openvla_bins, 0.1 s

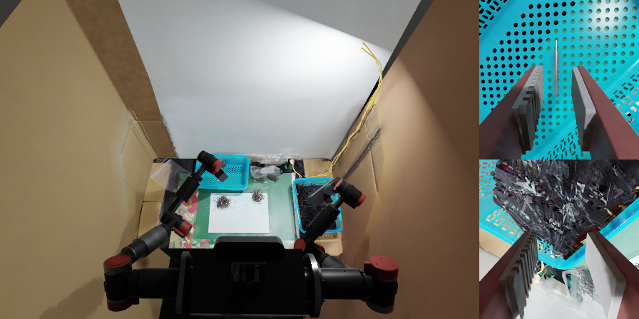R 358 161 1289, 0 23 97, -80 58 -14, 30. L -99 69 1455, 19 28 94, 64 70 -34, 18. Camera 1381, -2 -50 -87

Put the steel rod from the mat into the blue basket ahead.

128 128 128 128 128 128 110 126 128 119 128 128 128 145
